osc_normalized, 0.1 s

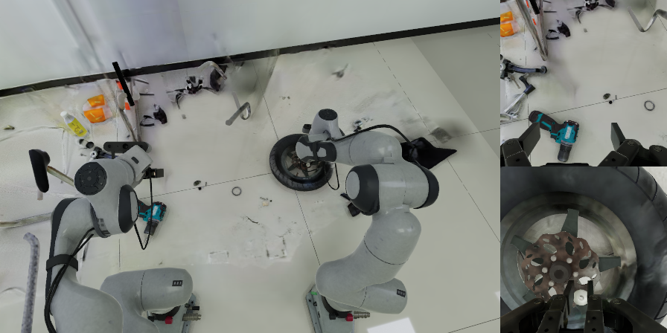R 578 -274 65, -1 -1 -100, -13 -99 1, 19. L 353 356 392, 50 -1 -87, 0 -100 1, 87. Camera -99 34 1256, 48 -3 -88, -1 -100 2

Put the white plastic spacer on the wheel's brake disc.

[-0.001, 0.002, -0.010, 0.000, 0.000, 0.000, 1.00, 0.000, 0.000, 0.000, 0.000, 0.000, 0.000, -0.99]
